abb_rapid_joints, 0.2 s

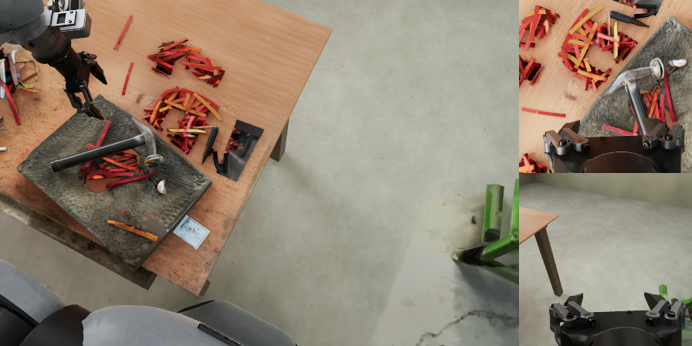R joints -131 49 110 123 51 -35 -54, 304 -446 245, 75 30 -58, 39 -92 3, 90. L joints 88 17 -39 -89 -38 26 65, 409 475 131, 4 -18 -98, -87 -50 6, 90. Camera 129 -37 962, 31 16 -94, 44 -90 0
T_ROB_R: MoveAbsJ [-131.4,48.9,109.6,122.5,50.9,-35.0,-53.8], vmax, fine, tool0;
T_ROB_R: g_MoveTo 89.8;
T_ROB_L: MoveAbsJ [87.6,17.2,-38.6,-88.9,-38.1,26.5,64.9], vmax, fine, tool0;
T_ROB_L: g_MoveTo 89.8;

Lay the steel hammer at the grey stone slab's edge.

T_ROB_L: MoveAbsJ [87.8,17.5,-38.6,-88.5,-38.0,26.3,65.2], vmax, fine, tool0;
